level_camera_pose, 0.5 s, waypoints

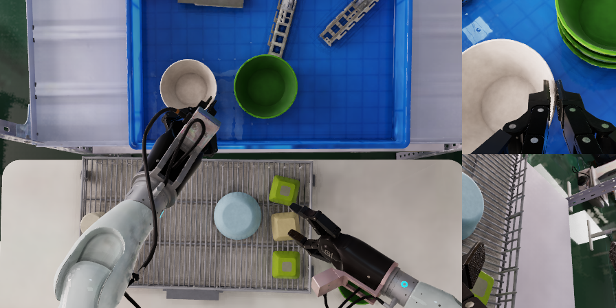R 78 1153 -64, -79 38 48, -2 -80 60, 97. L -79 976 159, 31 65 69, 79 24 -57, 6. Camera 1366, -4 100 7, 100 4 0
R520788234421538548498420560097 L480744290531565569579524443006

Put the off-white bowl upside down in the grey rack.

R519788234421538548498420560098 L477719266540564565589490455000
